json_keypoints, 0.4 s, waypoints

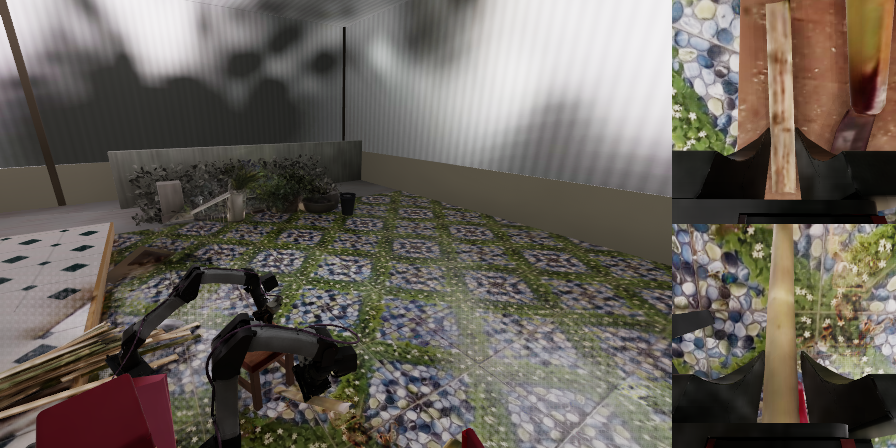R 261 -391 359, 17 53 -83, 94 -33 -1, 38. L 471 62 273, -1 -56 -83, -100 -1 1, 25. Camera -270 -903 1171, 75 58 -33, 61 -79 0
{"right": {"points": [239.7, -454.8, 458.0, 233.0, -381.3, 359.0, 288.1, -400.5, 358.2]}, "left": {"points": [471.9, 129.8, 372.2, 448.5, 62.0, 273.4, 493.6, 62.4, 272.7]}}

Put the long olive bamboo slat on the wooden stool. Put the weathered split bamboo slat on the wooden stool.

{"right": {"points": [215.3, -455.0, 458.2, 239.9, -386.2, 362.5, 257.9, -394.8, 363.0]}, "left": {"points": [472.8, 129.5, 383.2, 441.2, 60.5, 284.6, 507.2, 61.2, 285.0]}}
